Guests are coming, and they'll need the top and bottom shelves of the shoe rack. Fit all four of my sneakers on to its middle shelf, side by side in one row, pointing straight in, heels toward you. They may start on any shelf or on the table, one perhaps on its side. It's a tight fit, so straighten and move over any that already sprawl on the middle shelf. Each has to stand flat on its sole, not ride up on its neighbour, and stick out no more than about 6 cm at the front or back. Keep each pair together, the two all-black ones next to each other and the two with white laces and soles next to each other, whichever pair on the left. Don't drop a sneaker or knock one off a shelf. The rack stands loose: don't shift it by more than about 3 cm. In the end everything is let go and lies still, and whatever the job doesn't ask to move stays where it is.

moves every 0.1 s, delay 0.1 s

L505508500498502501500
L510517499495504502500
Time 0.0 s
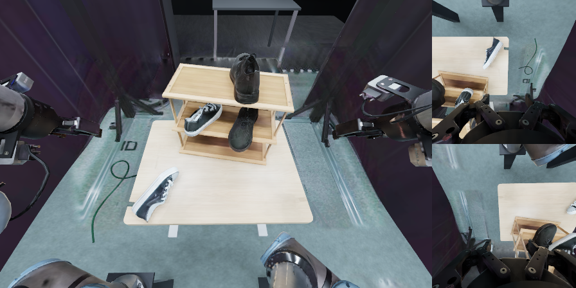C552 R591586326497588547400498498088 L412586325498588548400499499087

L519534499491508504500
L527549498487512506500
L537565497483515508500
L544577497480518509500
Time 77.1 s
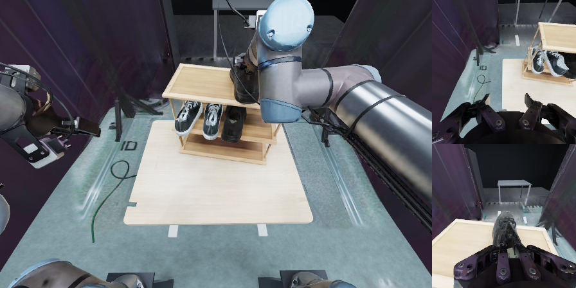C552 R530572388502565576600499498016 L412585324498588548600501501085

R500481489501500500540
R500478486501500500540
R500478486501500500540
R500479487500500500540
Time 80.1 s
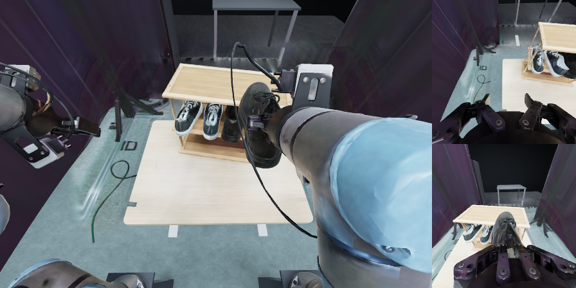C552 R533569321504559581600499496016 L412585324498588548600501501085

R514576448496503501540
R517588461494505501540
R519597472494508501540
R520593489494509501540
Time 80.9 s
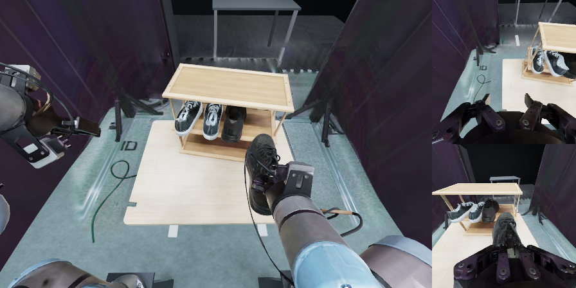C552 R541606307510564576599500487016 L412585324498588548600501501085

R507518515499502500540
R504510509499501500540
R502506504500500500540
R501504502500500500540
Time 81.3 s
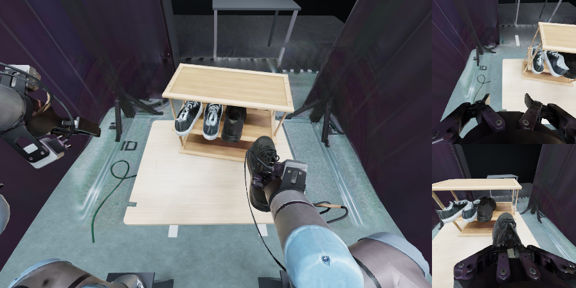C552 R543612311512565575599500484016 L412585324498588548600501501085

R500503501500500500540
R500502501500500500540
R500501500500500500540
R500500500500500500540
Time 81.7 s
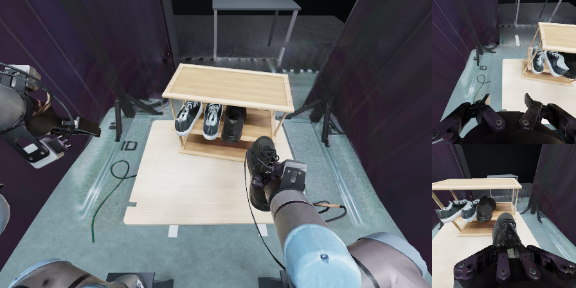C552 R543613312512564576599500484016 L412585324498588548600501501085

R500500500500500500540
R500500500500500500540
R500499500500500500540
R501500511500500500540
R503500522501500501540
R506501538501500501540
R508501552502501501540
R510501561501501501540
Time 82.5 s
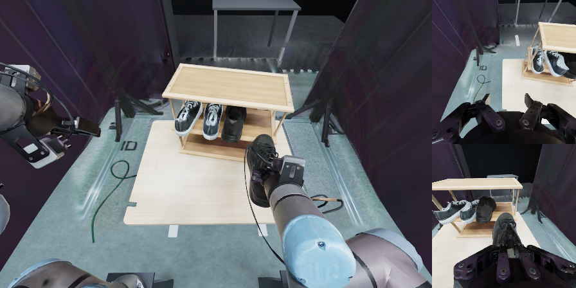C552 R544613315512565575599501484016 L412585324498588548600501501085

R512501566500500501540
R512502569500500501540
R513502570499500500540
R513502570499500500540
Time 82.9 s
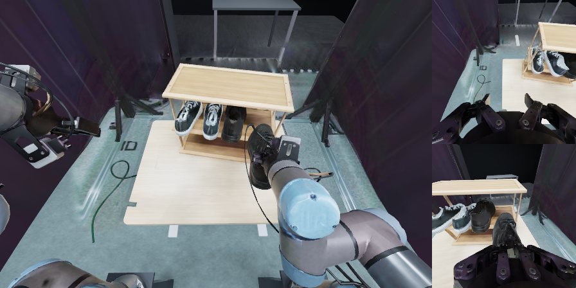C552 R546614331511564576599502484016 L412585324498588548600501501085

R513502569499500500540
R513502569499500500540
R512502569499500500540
R512502569499500500540
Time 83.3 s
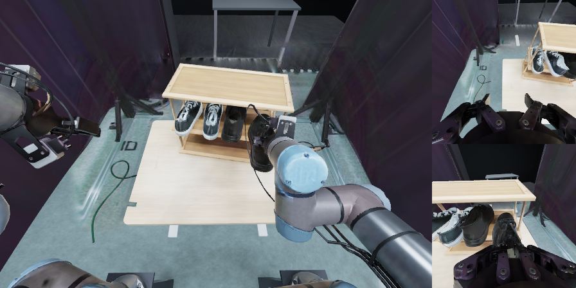C552 R549615348511565575599501484016 L412585324498588548600501501085

R512502569500500500540
R511502563500500500540
R510502557500500500540
R508504545500500500540
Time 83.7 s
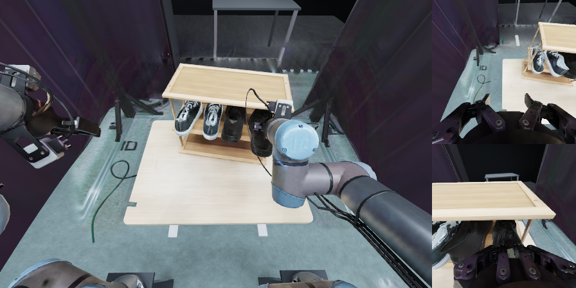C552 R551615364511566574599501484016 L412585324498588548600501501085

R506506536500500500540
R505508526500500500540
R504508520501500500540
R502506513501500500540
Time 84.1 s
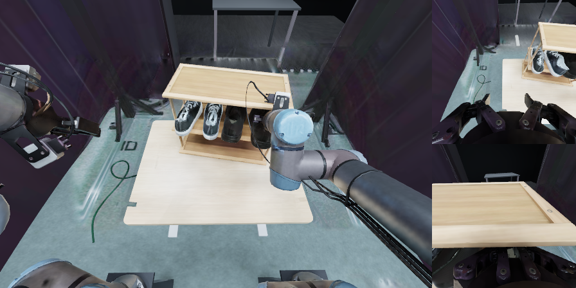C552 R553617373511566574599501484016 L412585324498588548600501501085

R501504508501500501540
R501502505500500501540
R500500503500500500540
R500500502500500500540
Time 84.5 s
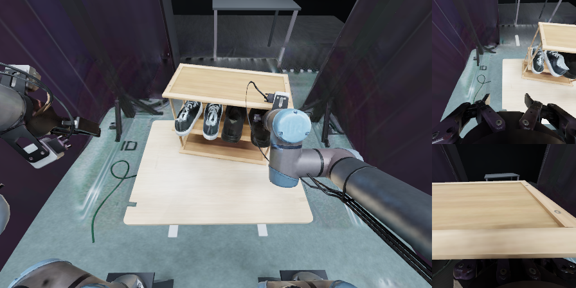C552 R553618376511566575599502484016 L412585324498588548600501501085

R500499501500500500540
R500499500500500500540
R500499500500500500484
R500499500500500500484
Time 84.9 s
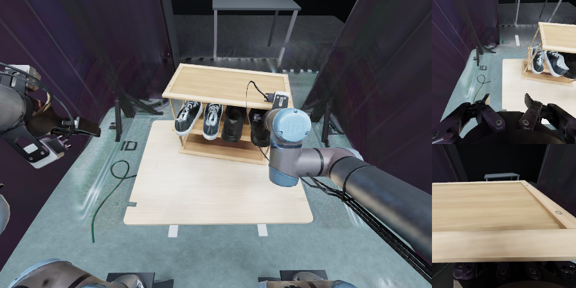C552 R553618376511566575599502484016 L412585324498588548600501501085

R500499499500500500484
R500498498
R498491490
R497484481
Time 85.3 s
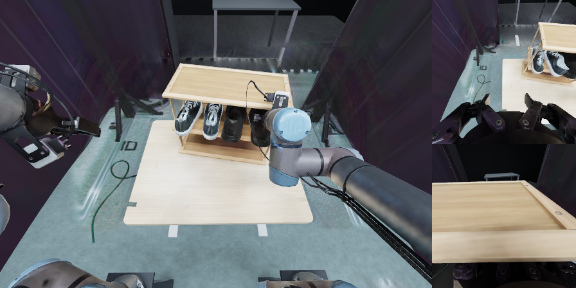C552 R553618376511566574599502484016 L412585324498588548600501501085

R495476472500500500488
R494472465
R495476470
R500500500
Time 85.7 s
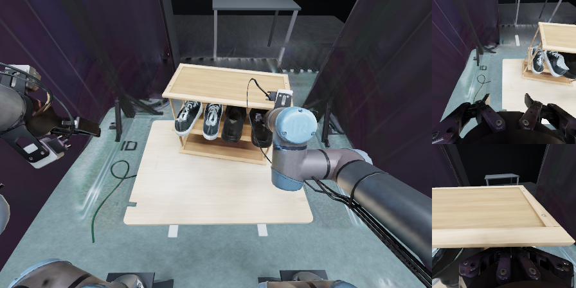C552 R552612371511565575599502484000 L412585324498588548600501501085

R500500500
R501505505
R501502503
hold
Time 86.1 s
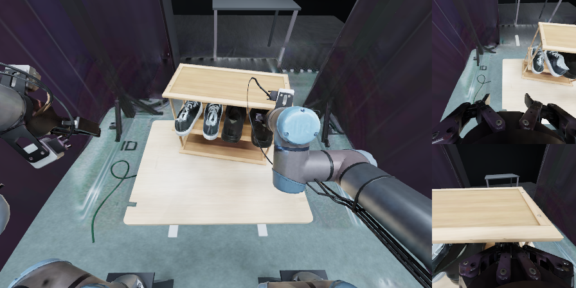C552 R552611369511566575599502484000 L412585324498588548600501501085

hold
hold
R499496492500500500540
R498490484500500500540
R502483471499499499540
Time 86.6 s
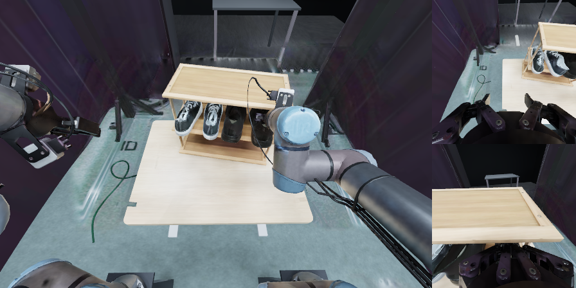C552 R552611369511566575599502484000 L412585324498588548600501501085

R505478460498499499540
R515474450494497497540
R524472442491495496540
R539469436486492495540
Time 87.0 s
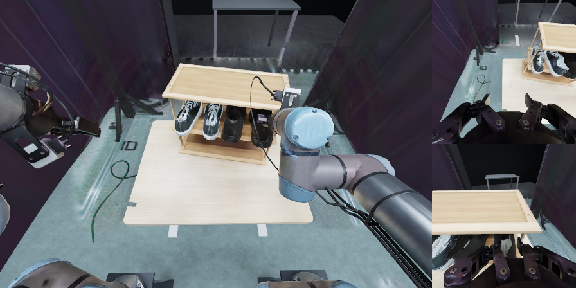C552 R553607362511566574599501484040 L412585324498588548600501501085

R551467431483489495540
R563465431480488498539
R570463431479488500524
R573464436480490504511
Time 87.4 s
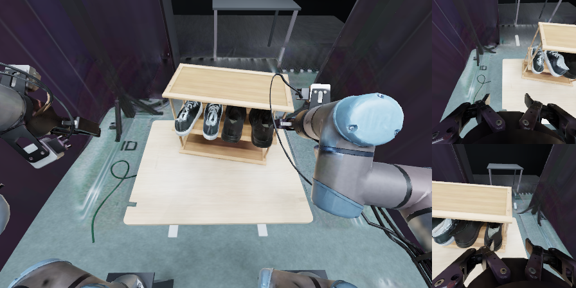C552 R566598346509576565600494493078 L412585324498588548600501501085

R573465440481492507508
R563470450485495508500
R554474458488497509500
R537482471493499507500
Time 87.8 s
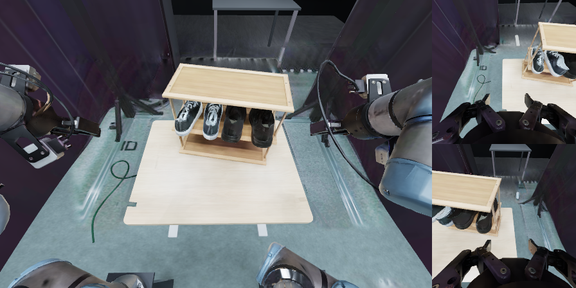C552 R584590332502586551600497501088 L412585324498588548600501501085

R523488482496499505500
R512493490498500503500
R505497495
R502498498
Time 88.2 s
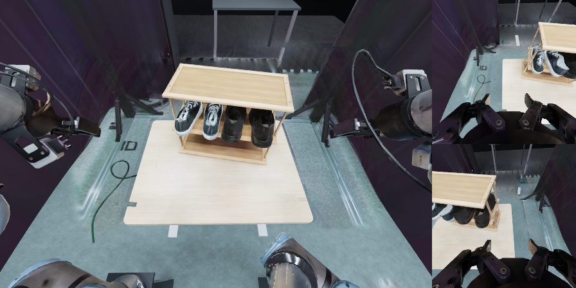C552 R591587327497588547600502502088 L412585324498588548600501501085

hold
hold
hold
hold
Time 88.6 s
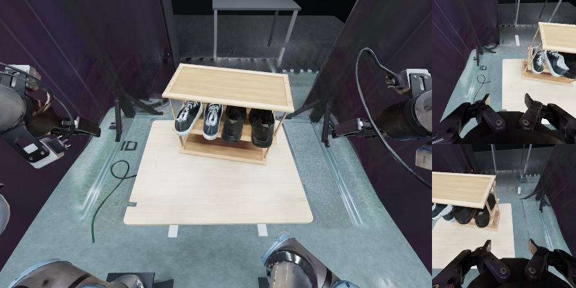C552 R592586326497588547600503502088 L412585324498588548600501501085

hold
hold
hold
hold
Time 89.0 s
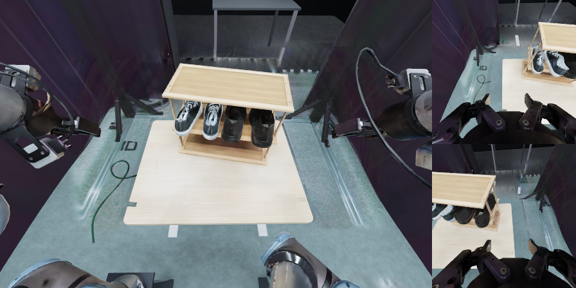C552 R592586326497588547600503502088 L412585324498588548600501501085

hold
hold
hold
hold
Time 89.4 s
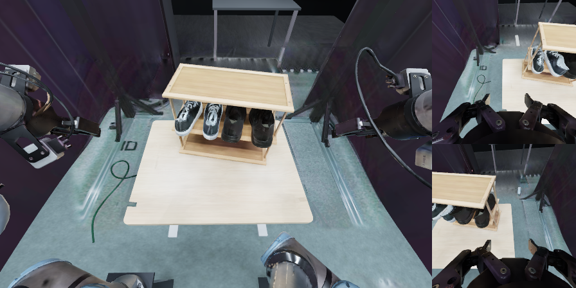C552 R592586326497588547600503502088 L412585324498588548600501501085

hold
hold
hold
hold
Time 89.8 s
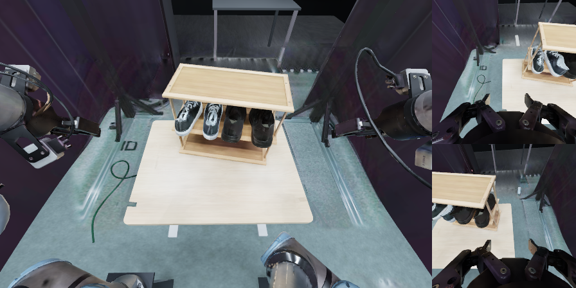C552 R592586326497588547600503502088 L412585324498588548600501501085

done
